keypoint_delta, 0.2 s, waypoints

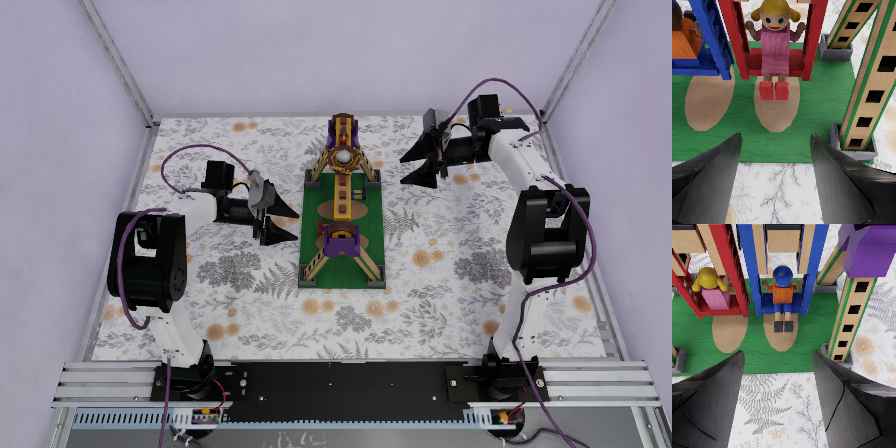R 142 756 586, -97 25 4, 4 -3 100, 53. L -107 849 499, 98 20 0, 0 1 -100, 55. Camera 944, -1 86 51, 100 1 0

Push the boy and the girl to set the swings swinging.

R482575514499488487495492496 L500500500499500505499500496
